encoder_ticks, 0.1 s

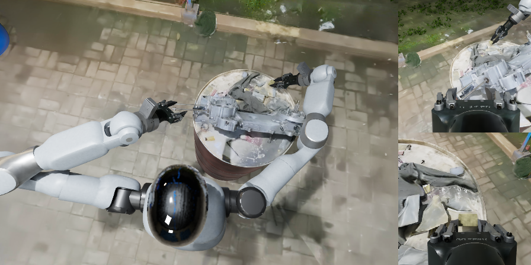R joints -160 -46 106 27 51 -4 -75, 666 -443 32, 32 50 -80, 84 -54 0, 38. L joints 77 33 -76 -136 -156 37 -30, 366 47 312, 56 -48 -68, -65 -76 -1, 59. Camera 8 -45 1130, 29 1 -96, 5 -100 0
226,1530,3259,2357,2625,2003,1198,38,2924,2419,1187,502,277,2469,1710,59

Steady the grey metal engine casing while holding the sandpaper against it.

225,1530,3259,2354,2626,2004,1198,26,2924,2419,1188,502,277,2469,1710,60
